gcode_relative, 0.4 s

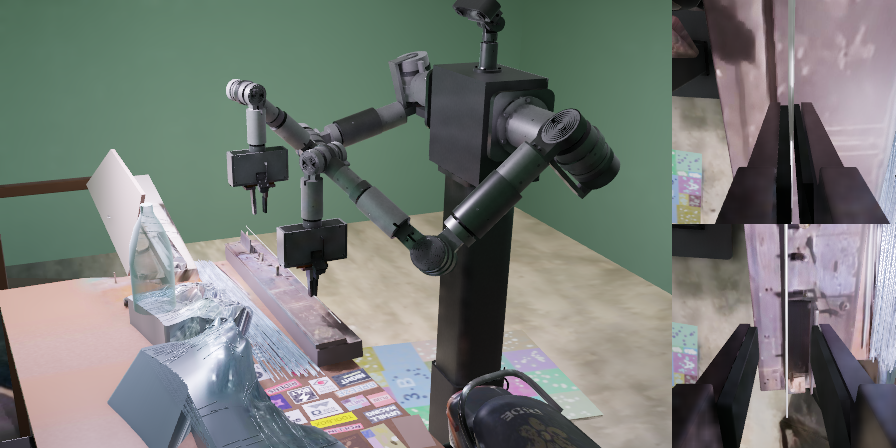R 542 -191 177, 0 0 -100, 100 6 0, 21. L 518 175 96, 0 0 -100, 100 7 0, 2. Camera 1031 1739 857, -32 -88 -34, -94 34 0

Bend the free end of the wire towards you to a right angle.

T1 G91 G1 X-0.1 Y6.1 Z-4.8 A-0.1 B-0.1 C0.0 S19.3
T2 G91 G1 X2.2 Y1.4 Z-2.0 A0.2 B0.0 C-0.3 S0.0
